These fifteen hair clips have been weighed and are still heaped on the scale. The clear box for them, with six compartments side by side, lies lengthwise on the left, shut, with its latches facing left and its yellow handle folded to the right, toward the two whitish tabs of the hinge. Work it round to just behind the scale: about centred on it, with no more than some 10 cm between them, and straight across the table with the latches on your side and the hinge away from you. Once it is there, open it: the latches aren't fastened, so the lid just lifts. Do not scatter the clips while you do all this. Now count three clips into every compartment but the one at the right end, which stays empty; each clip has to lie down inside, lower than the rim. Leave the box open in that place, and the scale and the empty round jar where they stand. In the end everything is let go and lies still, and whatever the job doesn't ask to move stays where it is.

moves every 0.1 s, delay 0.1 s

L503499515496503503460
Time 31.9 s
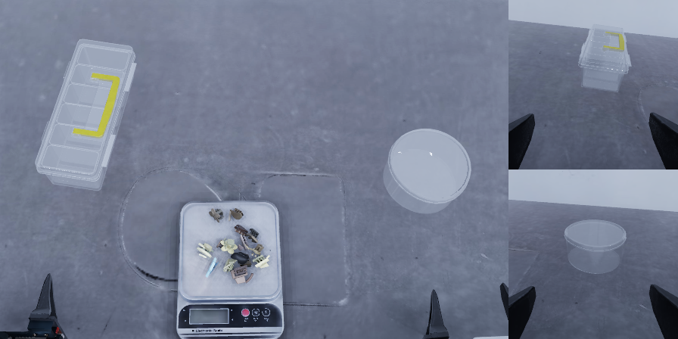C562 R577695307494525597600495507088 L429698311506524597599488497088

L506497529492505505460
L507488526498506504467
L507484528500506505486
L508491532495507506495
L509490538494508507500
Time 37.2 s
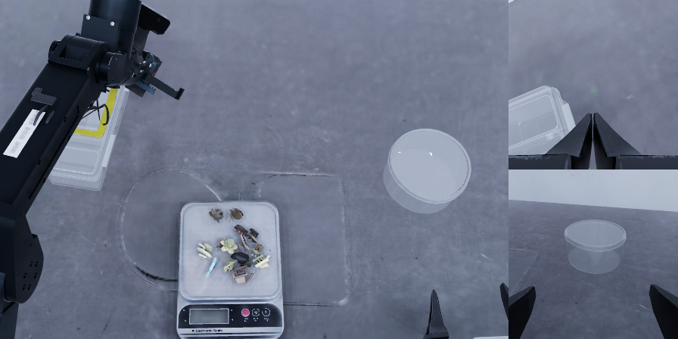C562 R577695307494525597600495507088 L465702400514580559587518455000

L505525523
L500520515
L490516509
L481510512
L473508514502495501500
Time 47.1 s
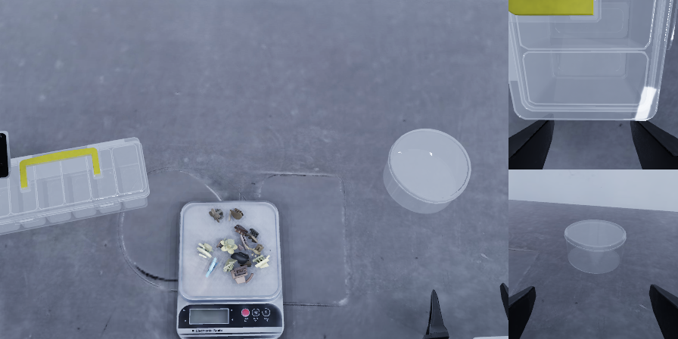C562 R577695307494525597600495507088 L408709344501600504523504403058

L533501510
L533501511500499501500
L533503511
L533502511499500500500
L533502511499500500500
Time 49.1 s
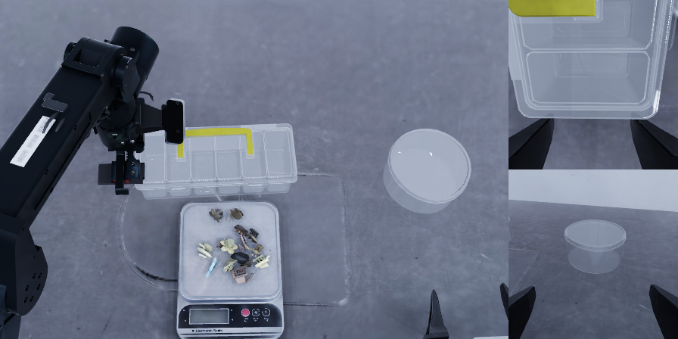C562 R577695307494525597600495507088 L459709361500600505507505400058

L508504502
L508504502499501500500
L507504502
L504504501
L502504500
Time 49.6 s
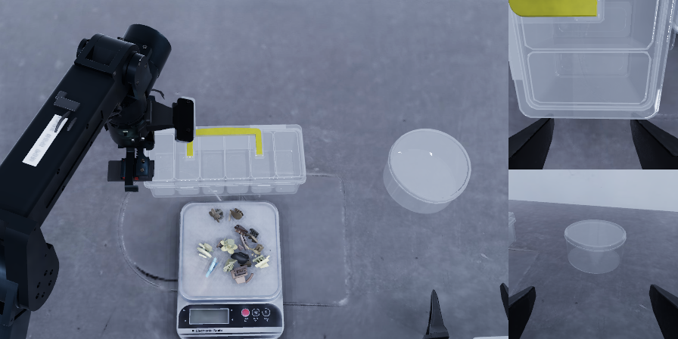C562 R577695307494525597600495507088 L463708362500600505505505400058

L501504500
L501505500
L501505500
L501503500
L501503500
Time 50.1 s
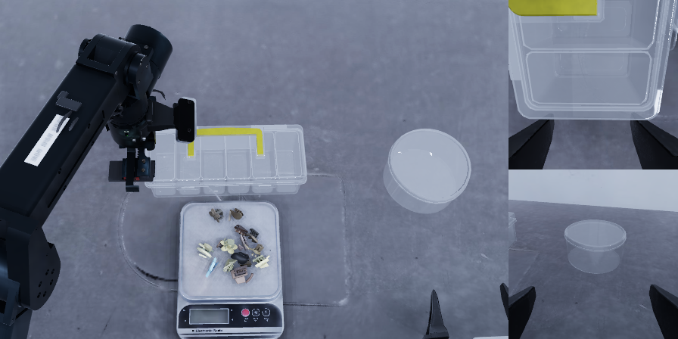C562 R577695307494525597600495507088 L463709362500600505505505400058

L501503500
L501503500
L501503500
L501503500
L501502500
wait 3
L500498497507503500530
L498494495515505499530
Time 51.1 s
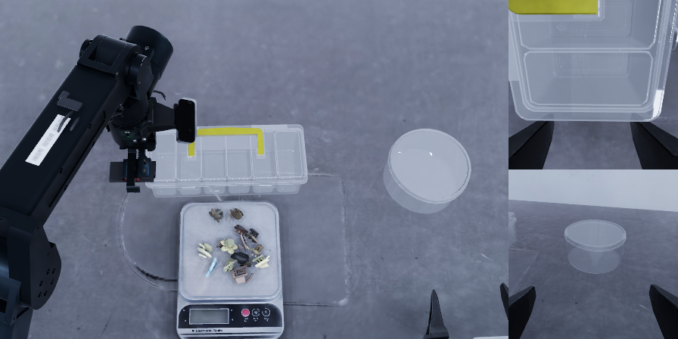C562 R577695307494525597600495507088 L463711360500600504505504400071

L498487498522506499517
L497484504524506499500
L496487503523506499500
L496487501523506499500
L500486502524506499500
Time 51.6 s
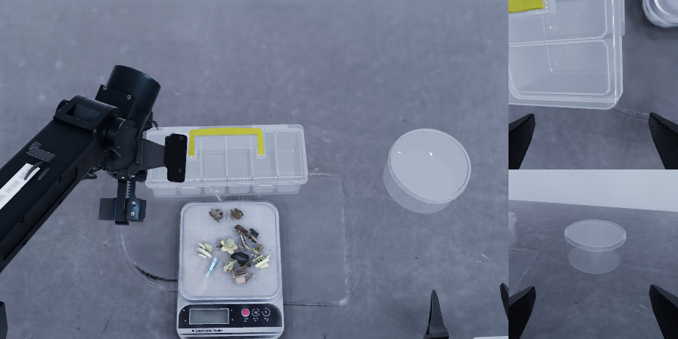C562 R577695307494525597600495507088 L461707356505594533497534406087

L504486503524506499500
L509488503524506499500
L512488504524506499500
L515488505522505499500
L515488506519504499500
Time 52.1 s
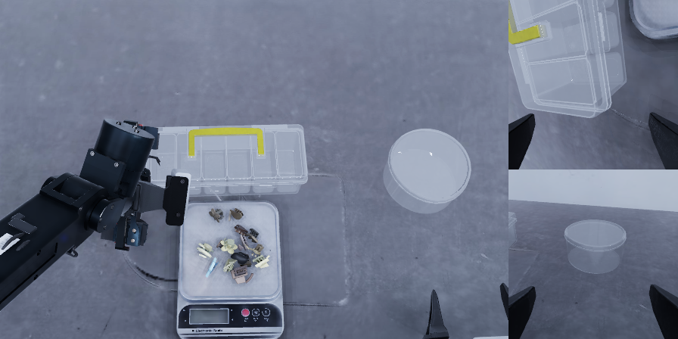C562 R577695307494525597600495507088 L467706354513579560488562422087

L512488505516502499500
L508489506511500499500
L506490506507499500500
L505492505505499500500
L505494505503499500500
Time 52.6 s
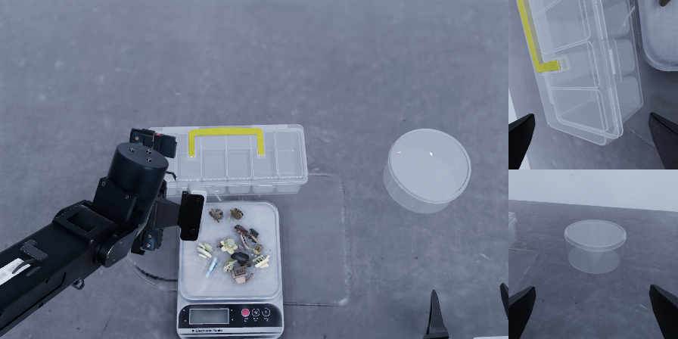C562 R577695307494525597600495507088 L472704355516570569486571431087

L505494506503498500500
L505494505503498500500
L502495504503498500500
L499495504503498500500
L498494504503498500500
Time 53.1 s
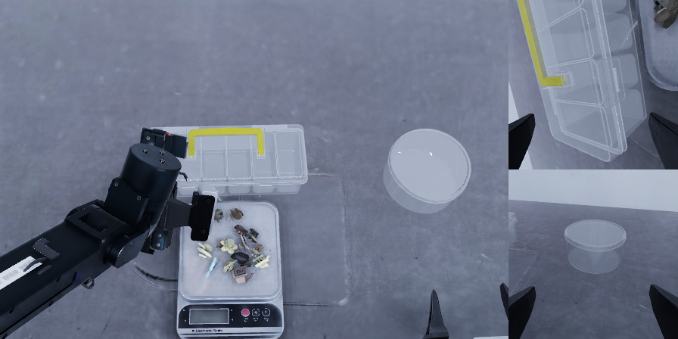C562 R577695307494525597600495507088 L475704355516570570485572432087

L498495504
L498495504
L497495503
L497494503
L497494504
L497494504
L497494504
L497494503
L497494504
L498495503
L498495503
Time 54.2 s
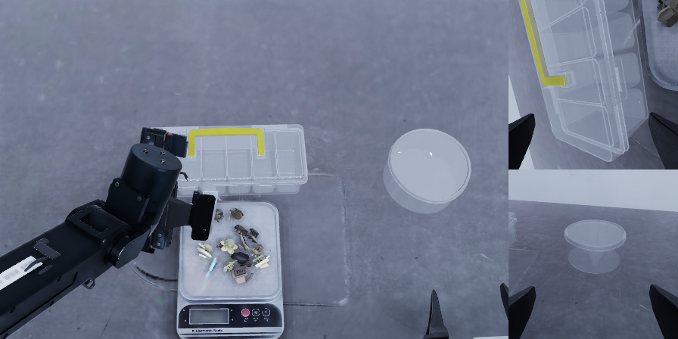C562 R577695307494525597600495507088 L475704355516569570485572432087

L498495503
L498494507
L498493512501498499500
L497492513
L498493510
L499488505
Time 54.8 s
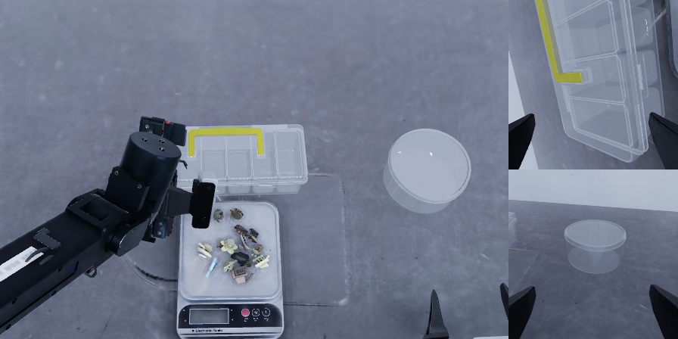C562 R577695307494525597600495507088 L475701360515569571487573433087

L498484502
L498478502
L498472504
L497468508
L497468511
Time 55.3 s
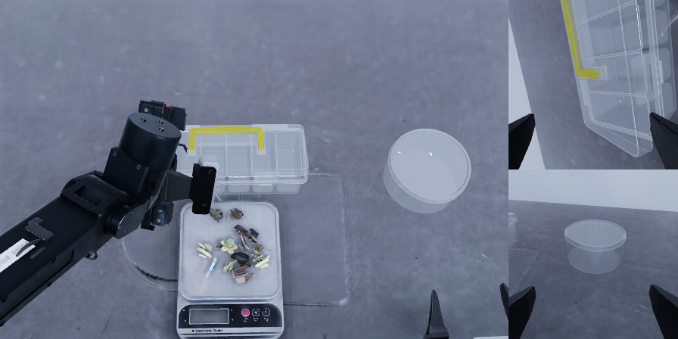C562 R577695307494525597600495507088 L475693361515569570487572432088

L496470516
L496474519
L496482522
L496486525
L496491525
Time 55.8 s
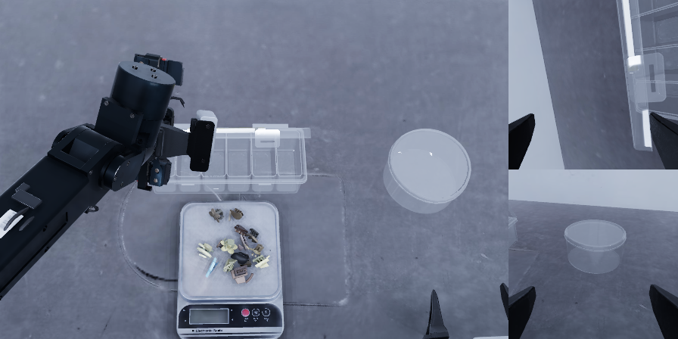C562 R577695307494525597600495507088 L475681372516568571488573433088

L496495522
L496497518
L497498511
L498499509
L498500510
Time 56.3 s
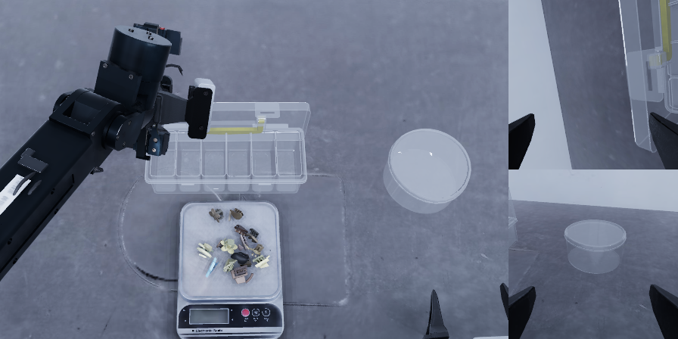C562 R577695307494525597600495507088 L474680379515569571488573432088

L497501510
L497500509
L498500508
L498500508
L498500508
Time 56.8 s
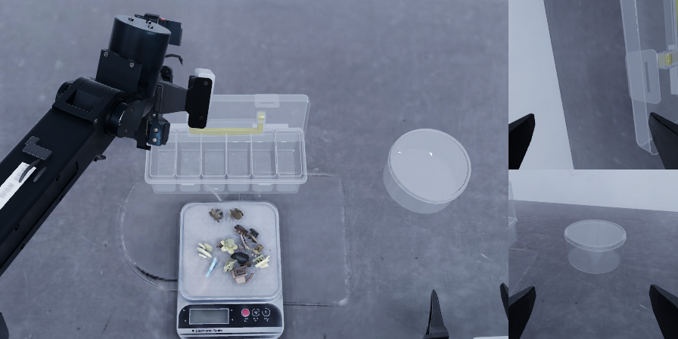C562 R577695307494525597600495507088 L473680383515569571488572432088

L498500506
L498500503
L498499502
L498499502
L498499501
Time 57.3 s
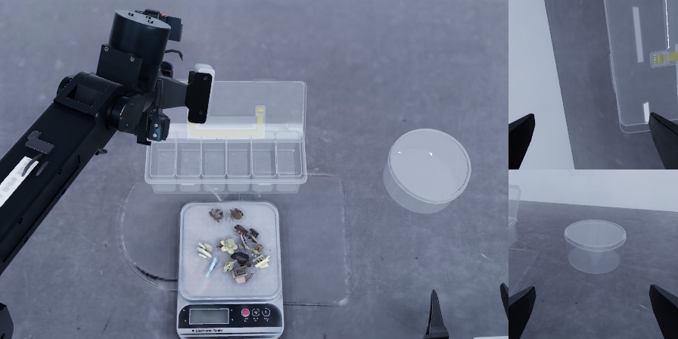C562 R577695307494525597600495507088 L473680385515569571488572432088

hold
hold
hold
hold
hold
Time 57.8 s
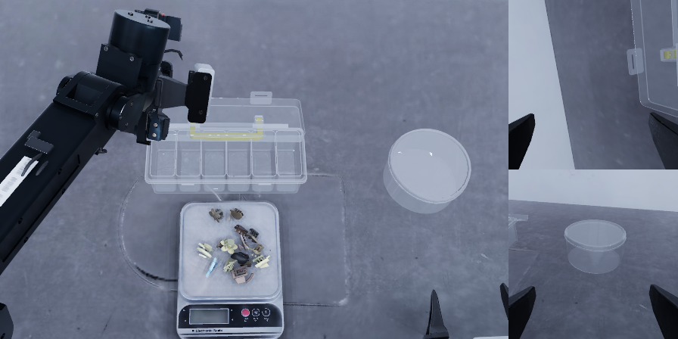C562 R577695307494525597600495507088 L473680385515569571488572432088

hold
hold
hold
L506504489496502503460
L511508477492505505460
L515511468488508506463
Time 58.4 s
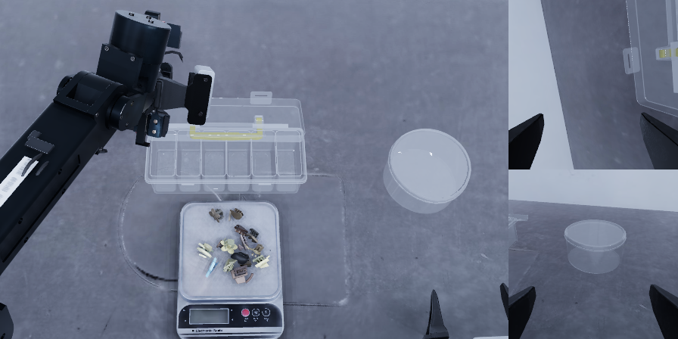C562 R577695307494525597600495507088 L475682381515573567483569429055

L515510466487509506482
L514509465487509506493
L515509464487509506500
L515510464487509507500
L515510465487509507500
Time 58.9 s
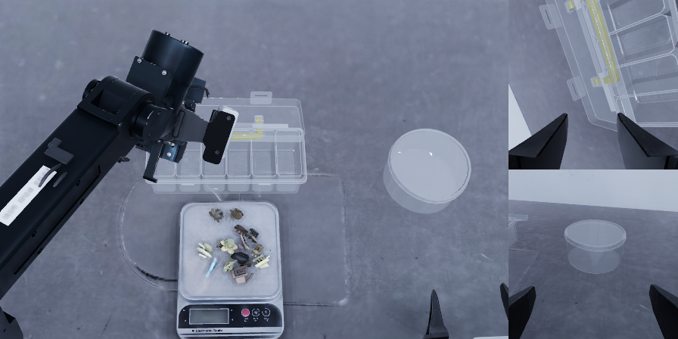C562 R577695307494525597600495507088 L482687366515586549467551420037

L514513465486510507500
L514515464486510507500
L514514463486509507500
L514513463486509506500
L513514463485509506500
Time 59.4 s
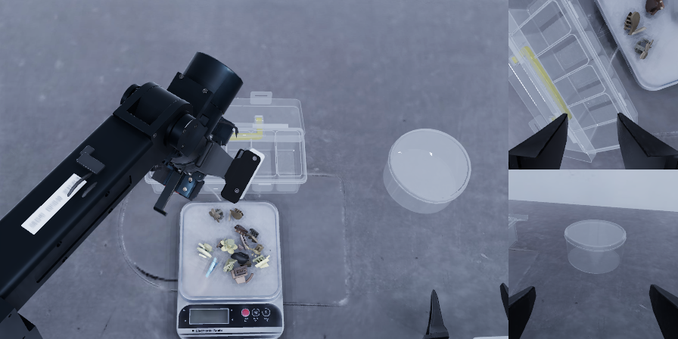C562 R577695307494525597600495507088 L489692351511595529451530418037

L513514464485509507500
L508509476490506505500
L506507477491506504500
L506507478491505504500
L508509476491506505500
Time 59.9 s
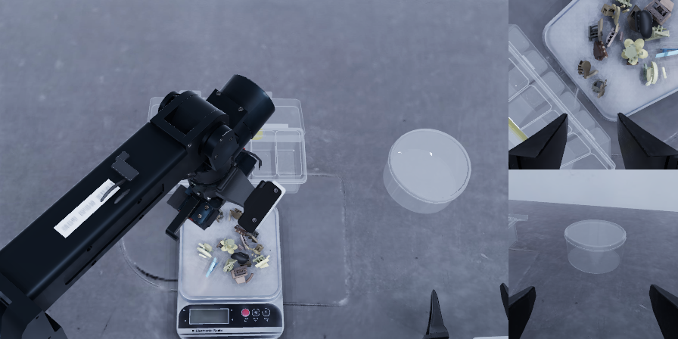C562 R577695307494525597600495507088 L494695340506599513441515420037

L505507482493504504500
L503504486494503503500
L502504487494503502500
L503505485494504502500
L503504486495503502500
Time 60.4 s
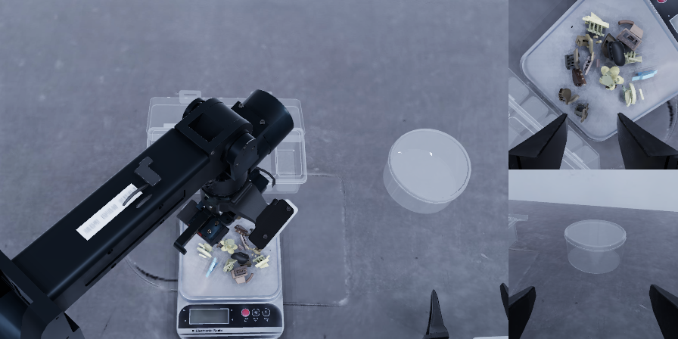C562 R577695307494525597600495507088 L497698334503600505437506423037

L503503488495503502500
L503504488495503502500
L502504488495503503500
L502504489496503503500
L500502491497502502500
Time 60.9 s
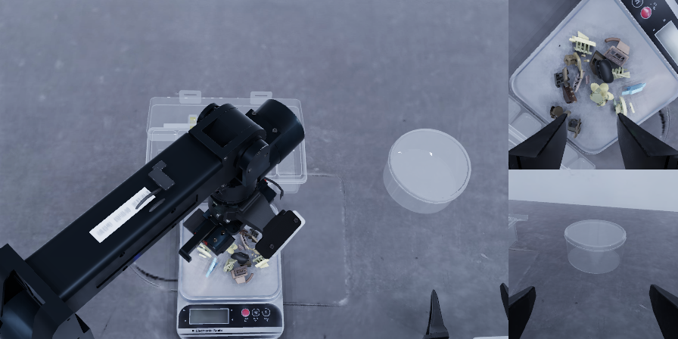C562 R577695307494525597600495507088 L498699331501600501435501424037

L499501494
L498501496
L498501496
L498501496
L498501496
L498501496
L498501496
L498501496
L499501496
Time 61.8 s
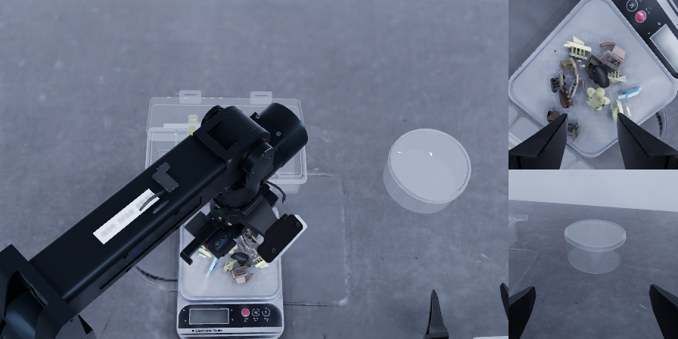C562 R577695307494525597600495507088 L498699330500600500434500425037

L500501497
L500501498
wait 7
L499507500
L498512501500501500500
L499511503501502499500
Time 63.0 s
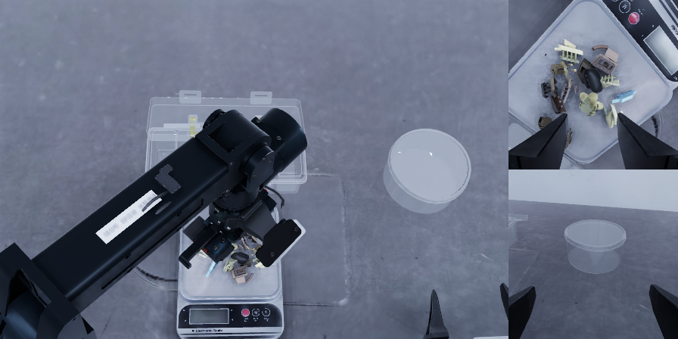C562 R577695307494525597600495507088 L498703328498600497433496426037

L500505504
L501503504
L501503504
L500504503
L500504503
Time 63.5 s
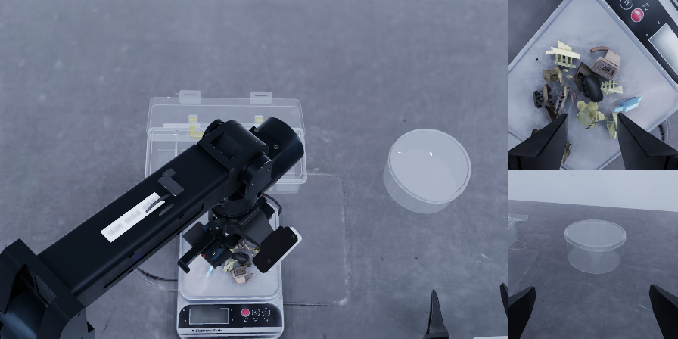C562 R577695307494525597600495507088 L497707329498600498432497427037

L501504503
L501502503
L500500503
L500497503
L501497503
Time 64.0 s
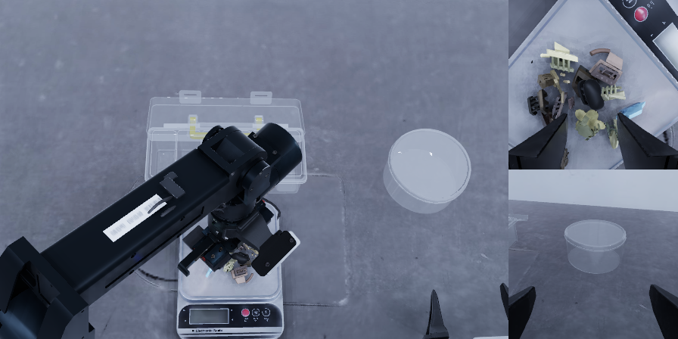C562 R577695307494525597600495507088 L497709329498600498432497427037

L500497503
L500497503
L501497503
L500497503
L500497503
L501497503
L501497503
L500497502
L501497502
L501497503
L501497503501500499495
L501496502501500499495
L500497502501500499492
L500497502501500499492
L500497502501500499492
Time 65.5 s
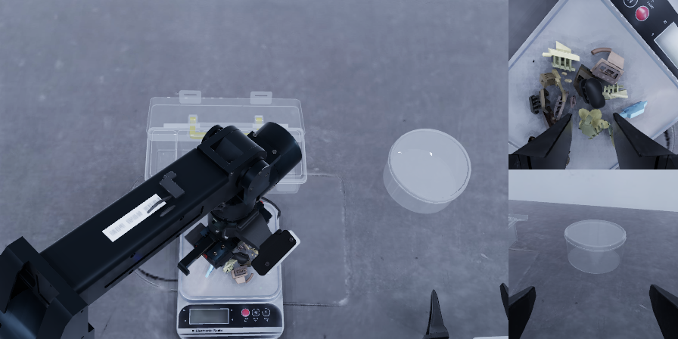C562 R577695307494525597600495507088 L497709329499600498432498427026

L500497502501500499492
L500497502501499499492
L500498502501499499495
L500499501500499500506
L500483501
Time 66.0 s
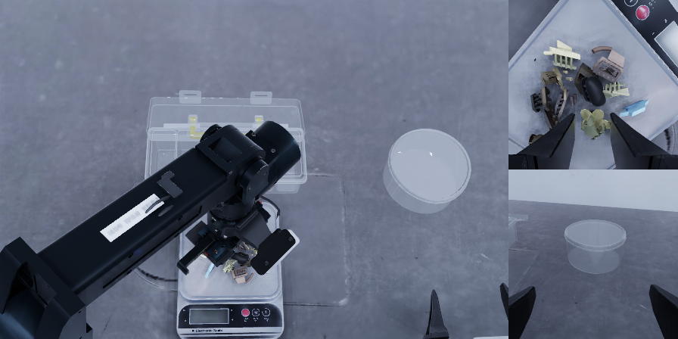C562 R577695307494525597600495507088 L497708329499600498432498427025

L500468501
L499477499
L497495497
L498503498
L500503500
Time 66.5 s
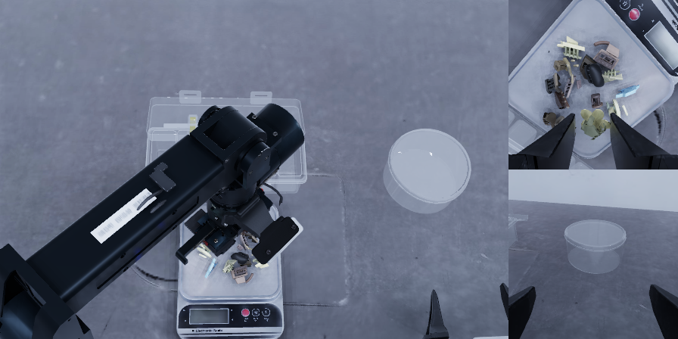C562 R577695307494525597600495507088 L498700330500600499432499427025

L500502500
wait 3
L492501511502493499500
L484501521505486498500
L480500528507481497500
L479497532508480497500
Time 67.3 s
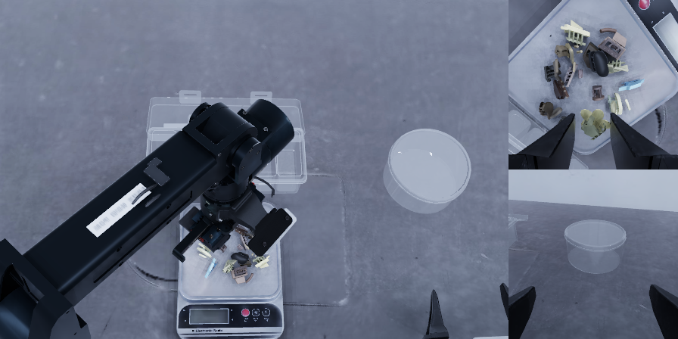C562 R577695307494525597600495507088 L494701334501600500440501420025

L479497531508480498500
L479498530508480498500
L479498531509479498500
L479497532509479497500
L480497529508481497500
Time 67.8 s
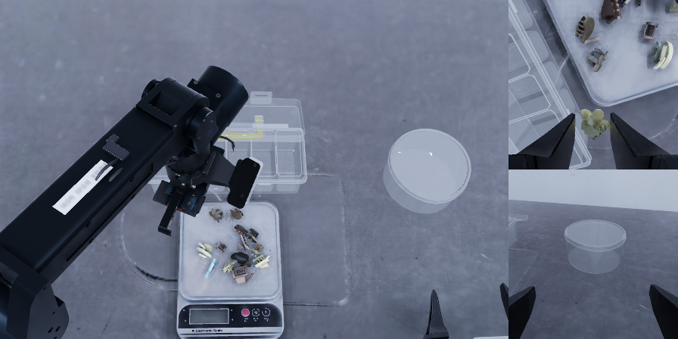C562 R577695307494525597600495507088 L483701347502599511468511406025

L483497525507484498500
L487497521506487499500
L493498513504492499500
L493499512504493499500
L493500512504493499500
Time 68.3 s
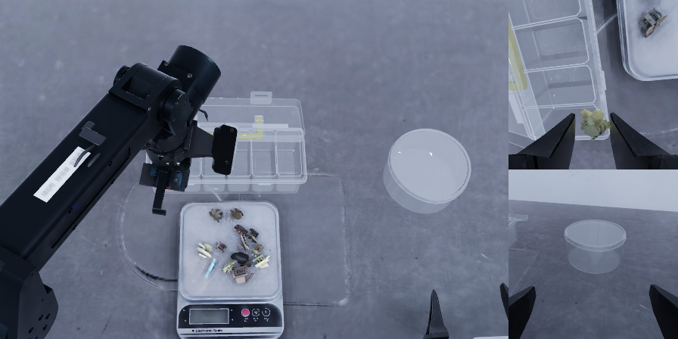C562 R577695307494525597600495507088 L476700356501598519489519402025

L492500512504493500500
L493500511503494500500
L494501510503494500500
L494500510503494500500
L495499511503494500500
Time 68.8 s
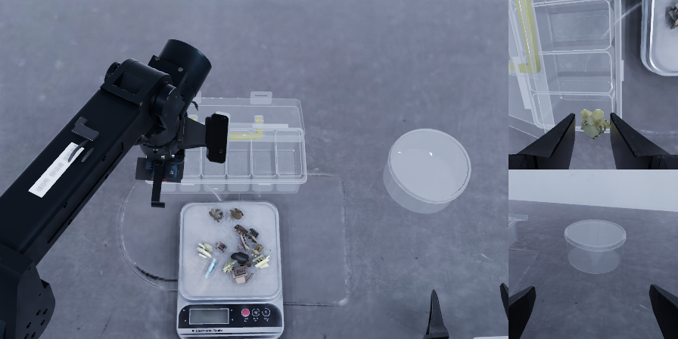C562 R577695307494525597600495507088 L473701359500598522498522402025

L495499510503495500500
L496500507502497500500
L498500505
L499500504
L500499504
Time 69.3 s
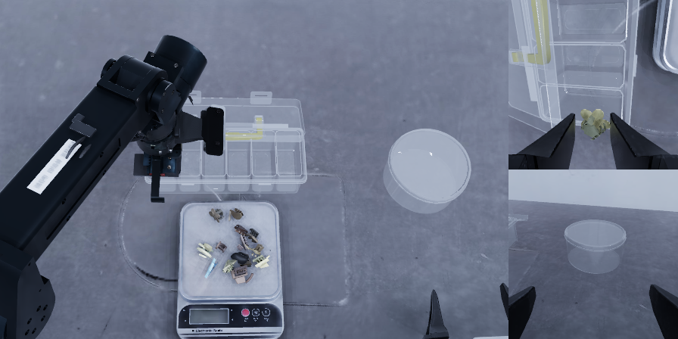C562 R577695307494525597600495507088 L472701361500597523501523403025

L500499504
L500499504
L499499503
L499500503
L499500503
L499500503
L499500503
L500499503
L500499503
L498509505
L497518507502497500500
L498514507502497500500
L499512508
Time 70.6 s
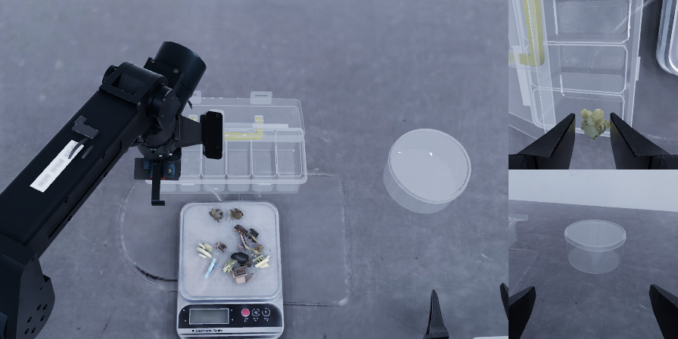C562 R577695307494525597600495507088 L472706361499597523503523403025

L499512508
L498514507
L499509506
L499506506
L499507505
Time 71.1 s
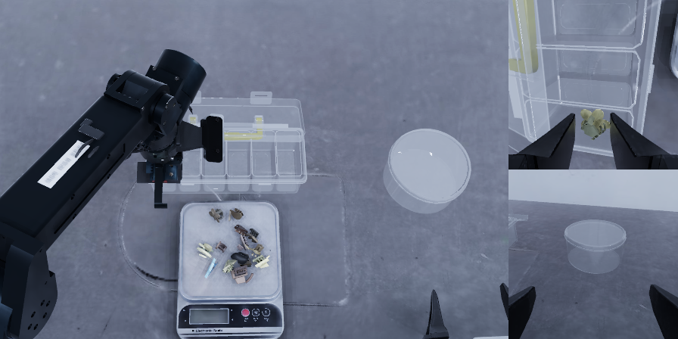C562 R577695307494525597600495507088 L472710362499597523504523403025

L498508505
L498509505
L499508506
L499507505
L499505504
